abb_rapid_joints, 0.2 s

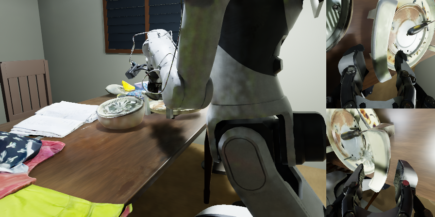R joints -121 -6 113 -86 21 -11 66, 341 -465 130, 21 46 -86, -2 -88 -47, 56. L joints 71 -95 -48 -106 67 48 -77, 345 -102 127, 31 -47 -83, -2 -87 49, 49. Camera -191 800 332, 47 -85 -25, -87 -49 0
T_ROB_R: MoveAbsJ [-120.9,-6.0,113.0,-86.2,20.6,-11.2,65.9], vmax, fine, tool0;
T_ROB_R: g_MoveTo 56.3;
T_ROB_L: MoveAbsJ [71.3,-94.7,-47.6,-105.5,67.5,47.5,-76.9], vmax, fine, tool0;
T_ROB_L: g_MoveTo 49.5;

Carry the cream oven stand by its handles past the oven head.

T_ROB_R: MoveAbsJ [-122.2,-1.9,108.0,-85.9,23.3,-12.2,60.6], vmax, fine, tool0;
T_ROB_R: g_MoveTo 51.6;
T_ROB_L: MoveAbsJ [71.6,-95.8,-47.8,-102.8,66.8,46.5,-74.7], vmax, fine, tool0;
T_ROB_L: g_MoveTo 46.0;
